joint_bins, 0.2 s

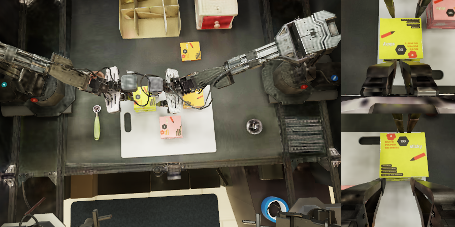R joints 9 16 17 -16 20 22, -66 46 83, 0 61 -80, 100 1 0, 40. L joints -15 -15 51 19 24 -31, -54 144 87, 1 -52 -85, -100 -2 1, 4. Camera -312 13 1002, 20 -1 -98, -5 -100 0

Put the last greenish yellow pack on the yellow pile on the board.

128 128 129 126 128 130 177 128 129 127 128 129 128 14
